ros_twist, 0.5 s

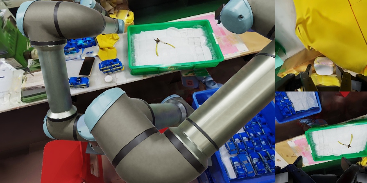R 371 -286 428, 48 -1 -88, 2 100 -1, 88. L 775 305 85, 55 -16 -82, 28 96 0, 58. Camera -194 -17 873, 48 10 -87, 10 -99 -5

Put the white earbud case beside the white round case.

right_twist: {linear: {x: 0.000, y: 0.000, z: 0.000}, angular: {x: 0.00, y: 0.00, z: 0.00}}
right_gripper: {position: 0.088}
left_twist: {linear: {x: 0.001, y: 0.001, z: -0.001}, angular: {x: 0.00, y: -0.01, z: 0.00}}
left_gripper: {position: 0.018}
